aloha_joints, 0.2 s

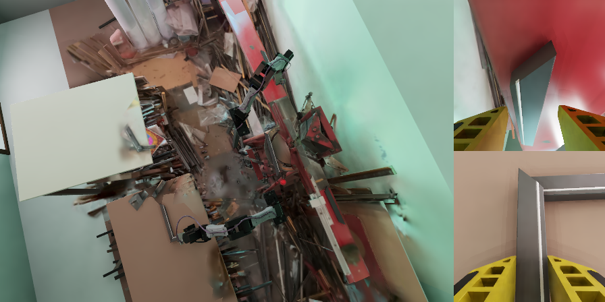R joints 175 144 96 -1 -2 -2, -599 -267 -49, -66 1 -75, 3 100 -1, 27. L joints 29 116 82 -44 -15 119, 347 552 33, 5 32 -95, -100 -3 -6, 47. Camera -248 -97 1397, 7 17 -98, 93 -36 0
[0.514, 2.033, 1.429, -0.761, -0.258, 2.070, 0.50, 3.062, 2.511, 1.684, -0.021, -0.040, -0.034, 0.29]

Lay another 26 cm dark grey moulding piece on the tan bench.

[0.511, 2.059, 1.412, -0.708, -0.260, 2.066, 0.49, 3.060, 2.524, 1.686, -0.028, -0.045, -0.054, 0.00]
